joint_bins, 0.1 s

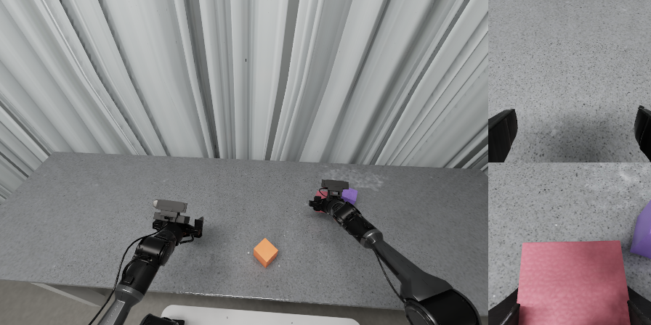R joints 16 90 -65 -33 32 48, 420 -230 91, 68 -6 -73, -8 -100 0, 54. L joints -11 57 -46 4 34 -10, 284 274 160, 76 -10 -64, -11 -99 1, 98. Camera -52 62 780, 70 4 -71, 5 -100 0

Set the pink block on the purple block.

127 124 128 125 138 135 107 128 128 128 128 128 128 255
